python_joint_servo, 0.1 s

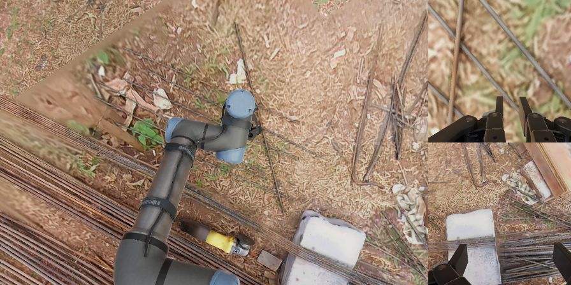R joints -71 -53 -112 -78 82 15, 366 -304 517, 47 1 -88, 2 -100 0, 88. L joints -73 -134 -87 -49 90 145, 702 326 51, 0 0 -100, -78 62 0, 19. Camera 594 280 1059, -2 8 -100, 47 -88 -8
right.servo_j([-1.244, -0.920, -1.963, -1.354, 1.435, 0.261])
right.gripper.move(0.088)
left.servo_j([-1.280, -2.336, -1.517, -0.858, 1.567, 2.526])
left.gripper.move(0.019)

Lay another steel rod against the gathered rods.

left.servo_j([-1.353, -2.386, -1.418, -0.907, 1.567, 2.570])
left.gripper.move(0.018)
